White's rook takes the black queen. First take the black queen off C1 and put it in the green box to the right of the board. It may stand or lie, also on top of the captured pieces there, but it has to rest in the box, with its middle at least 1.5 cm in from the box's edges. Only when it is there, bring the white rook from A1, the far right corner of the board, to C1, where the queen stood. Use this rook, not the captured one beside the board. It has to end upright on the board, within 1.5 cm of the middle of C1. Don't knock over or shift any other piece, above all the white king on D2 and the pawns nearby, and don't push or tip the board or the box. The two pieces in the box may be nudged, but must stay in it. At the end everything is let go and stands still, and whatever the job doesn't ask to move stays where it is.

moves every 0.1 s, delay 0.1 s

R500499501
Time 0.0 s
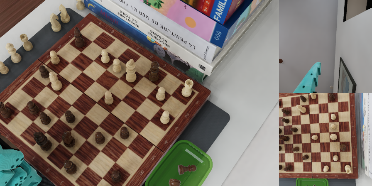C563 R451561267476408470577500436110

R502498502498500501500
R504495505497500504500
R506492507495500504500
R508490510493500506500
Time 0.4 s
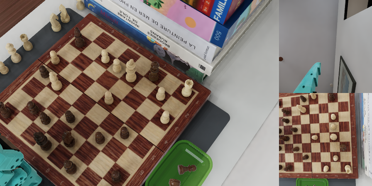C563 R452559268477406474576500436110

R511488514491500508500
R513487516490500508500
R515487519488500510500
R517487521486501511500
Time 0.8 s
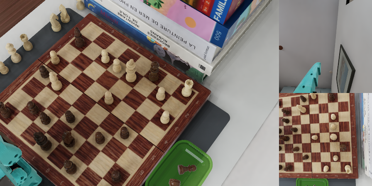C563 R457555274489401487576500435110

R519487523486500512500
R522488526484501513500
R523491528483501514500
R524493529483500514500
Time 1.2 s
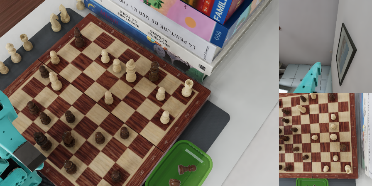C563 R466549284507401510576499435110

R527496531482501515500
R528500532481501516500
R529504533480501517500
R529508533480501517500
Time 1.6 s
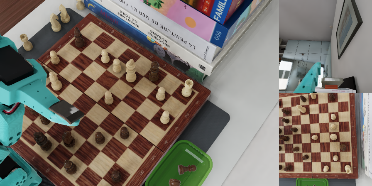C563 R477549298530412536575499434110

R529512532480501517500
R529516531479501518500
R528520529479501519500
R527524528479501519500
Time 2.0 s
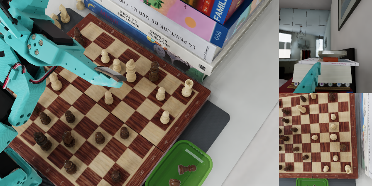C563 R490555311551438559575498434110

R525527525480501519500
R523530523480501519500
R521532520480501519500
R519535518480501519500
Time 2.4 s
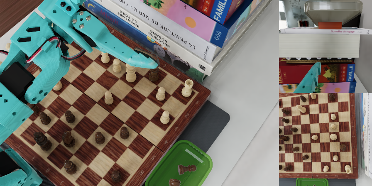C563 R500567321565475572574499433110

R516536514480501518500
R513536511480501518500
R510536508481501518500
R508536506482501517500
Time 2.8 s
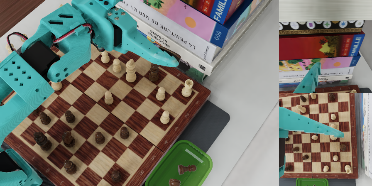C563 R506582326567516572573500432110

R506534503483501517500
R503533501483501516500
R501530500484500515500
R500528498485500514500
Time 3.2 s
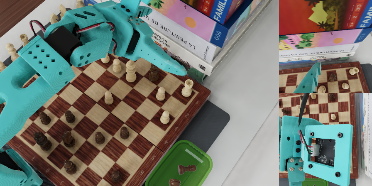C563 R509596327560550563572500431110

R499526497486500513500
R497524496487500512500
R496521496488500511500
R497518496490500510500
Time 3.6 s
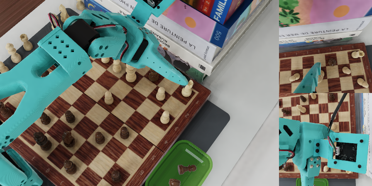C563 R508607325549572550571500430110

R497515496491500509500
R496512496493500507500
R497509498494500506500
R498507498496500504500
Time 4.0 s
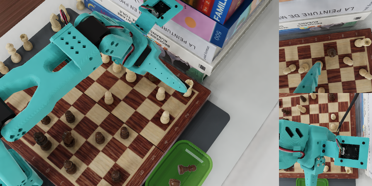C563 R507613323540582540570500429110

R499504500498499502500
hold
R499502500
hold
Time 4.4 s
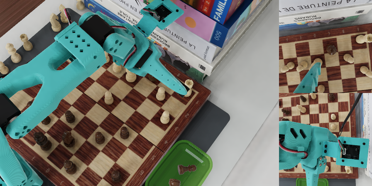C563 R507614322538585538570501429110

hold
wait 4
R499503503500499500460
R499507505500499500460
R499509505500499501460
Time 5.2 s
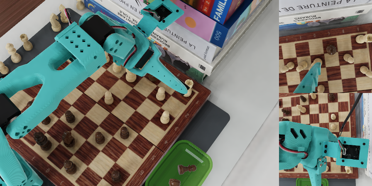C563 R507615322538585538570501429089

R499509505499499501460
R499508504499499500460
R500507504500499500470
R500507503500499500486
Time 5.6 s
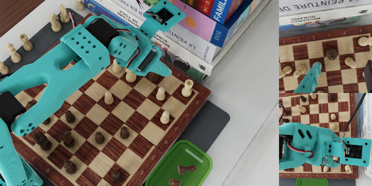C563 R508617323537585537570501429033

R500507503
R499506502
R499506502
R500506502
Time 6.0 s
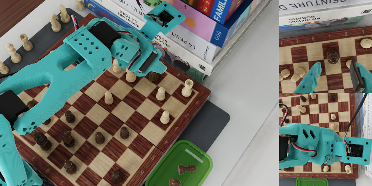C563 R508619324537585538570500429024

R499505502
R499505502
R499505502
R499504502
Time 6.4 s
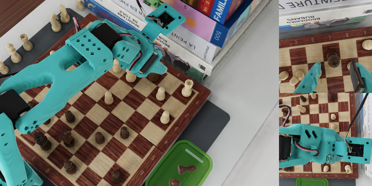C563 R508621324537585538570500429024

R499503502
R499504502
R499504502
R499505502
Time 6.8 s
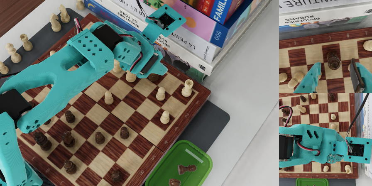C563 R508622325537585538570500429024

R499506502
R499505502
R498505502
R499503502
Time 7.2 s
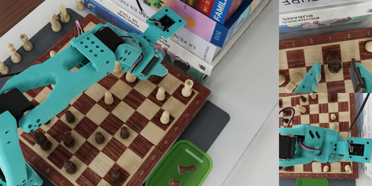C563 R509623325537585538570500429024

R499502501
R499502501
R499501501
R499501501
R499501501
R499501501
R499501501
R499501501
R499501501
R499501501
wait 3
